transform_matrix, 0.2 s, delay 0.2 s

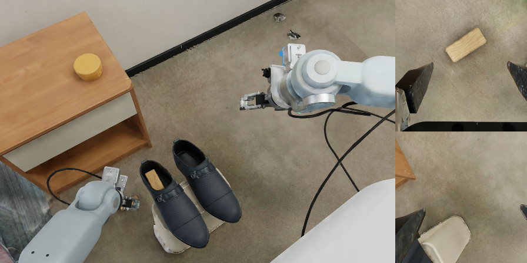R 411 -311 423, 36 -1 -93, -48 -86 -18, 101. L 499 125 113, 20 -14 -97, -68 -73 -4, 81. Camera 121 86 1202, 37 -26 -89, -56 -83 0
right matrix: 0.801 -0.477 0.361 0.411 -0.509 -0.860 -0.006 -0.311 0.314 -0.179 -0.932 0.423; gripper: 0.101
left matrix: 0.707 -0.677 0.203 0.499 -0.664 -0.735 -0.138 0.125 0.242 -0.037 -0.969 0.113; gripper: 0.081

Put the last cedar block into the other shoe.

right matrix: 0.802 -0.476 0.362 0.411 -0.509 -0.861 -0.006 -0.311 0.314 -0.179 -0.932 0.423
left matrix: 0.851 -0.472 0.230 0.497 -0.462 -0.881 -0.099 0.123 0.250 -0.022 -0.968 0.099; gripper: 0.087
